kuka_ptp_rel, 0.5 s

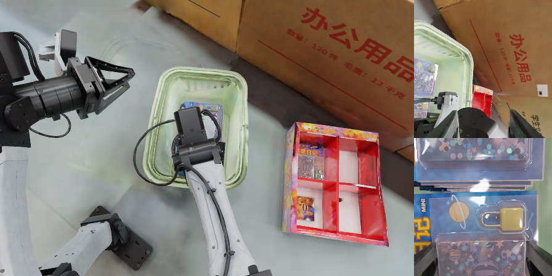R joints 50 115 93 -50 7 19, 311 136 93, 29 16 -94, 50 -87 1, 69. L joints 45 67 84 -63 54 -35, 276 284 362, 86 -29 -43, 32 -36 88, 40. Camera 148 2 783, 28 20 -94, 58 -81 0

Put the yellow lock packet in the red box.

R: PTP_REL {A1 0.67, A2 -0.77, A3 22.68, A4 -15.46, A5 3.05, A6 0.01}
R: GRIP(62.7)
L: GRIP(39.8)
